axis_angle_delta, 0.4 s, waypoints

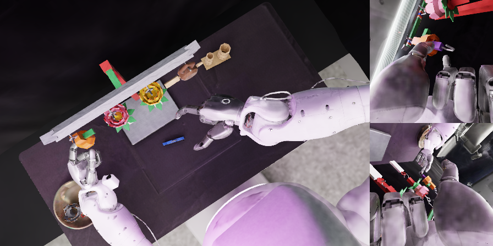R 397 -15 300, -1 74 -67, -99 8 11, 88, tips -66 -43 197, -64 -149 197, -27 -77 97, -7 -80 91, 11 -88 81. L 541 266 240, 30 -80 52, 93 14 -33, 31, tips -50 75 194, -48 114 194, -27 77 97, -6 80 92, 12 87 83. Camera 379 24 1045, 6 -5 -100, -58 -81 0

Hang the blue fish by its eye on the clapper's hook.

right position: -0.2 -2.4 -0.6; rotation: -0.35 0.67 -0.65 0.4; gripper: 9.0; thumb: 0.0 0.0 0.0; index: 0.0 0.1 0.0; middle: 0.0 0.0 0.0; ring: 0.0 0.0 0.0
left position: -0.3 -0.1 -1.0; rotation: 0.91 -0.11 -0.41 3.5; gripper: 3.4; index: 0.0 -0.1 0.0; ring: 0.0 0.0 0.0
